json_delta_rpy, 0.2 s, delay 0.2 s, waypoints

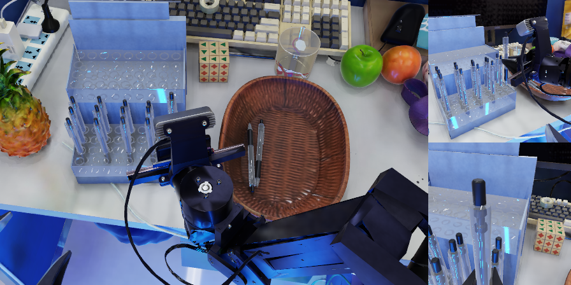R 411 20 143, 96 26 -8, 26 -97 2, 9. L 216 185 185, 83 -55 -2, -55 -83 -1, 88. Camera -3 -1 724, 55 -5 -83, -4 -100 4

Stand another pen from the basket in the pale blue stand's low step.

{"right": {"position": {"x": -0.8, "y": 0.0, "z": 3.3}, "rotation": {"roll": 1.3, "pitch": -0.3, "yaw": -0.9}, "grip": 0.00}, "left": {"position": {"x": 0.0, "y": 0.0, "z": 0.2}, "rotation": {"roll": 0.0, "pitch": -0.1, "yaw": 0.0}}}
